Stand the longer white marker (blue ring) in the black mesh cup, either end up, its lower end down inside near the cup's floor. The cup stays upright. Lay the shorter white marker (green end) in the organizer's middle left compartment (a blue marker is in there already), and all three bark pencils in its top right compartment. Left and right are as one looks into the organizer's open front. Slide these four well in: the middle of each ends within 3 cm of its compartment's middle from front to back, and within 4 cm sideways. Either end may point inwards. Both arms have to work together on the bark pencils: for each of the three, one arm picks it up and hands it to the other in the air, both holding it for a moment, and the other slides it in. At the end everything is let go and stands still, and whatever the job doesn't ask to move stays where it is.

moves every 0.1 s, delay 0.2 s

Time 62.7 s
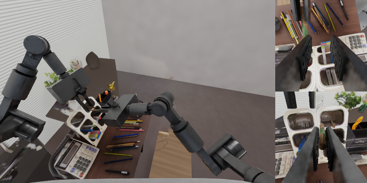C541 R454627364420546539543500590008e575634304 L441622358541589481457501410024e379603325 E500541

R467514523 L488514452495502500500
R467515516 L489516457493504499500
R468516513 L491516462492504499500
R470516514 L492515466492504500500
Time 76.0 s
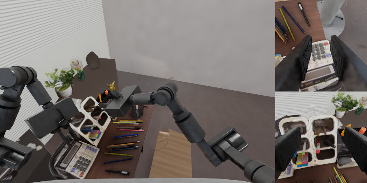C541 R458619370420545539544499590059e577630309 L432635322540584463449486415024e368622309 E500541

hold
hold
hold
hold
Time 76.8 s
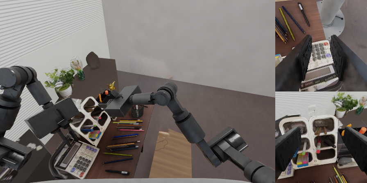C541 R458619370420545539544499590059e576630309 L432635322540584463449486415024e368622309 E500541

hold
hold
hold
hold
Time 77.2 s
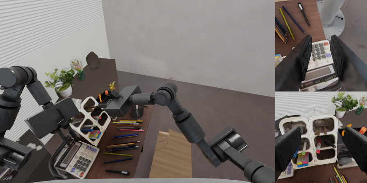C541 R458619370420545539544499590059e576630309 L432635322540584463449486415024e368622309 E500541

done
